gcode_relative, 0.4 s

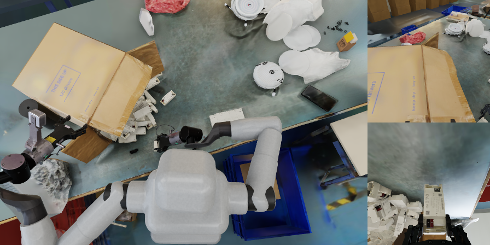R 248 147 90, -2 64 -77, -100 -3 0, 36. L 263 423 397, 75 -35 -56, -42 -91 1, 71. Camera -5 6 1259, 30 1 -95, 1 -100 -1

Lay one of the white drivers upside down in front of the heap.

T1 G91 G1 X1.4 Y-43.8 Z-14.5 A-0.3 B-0.1 C0.8 S33.5
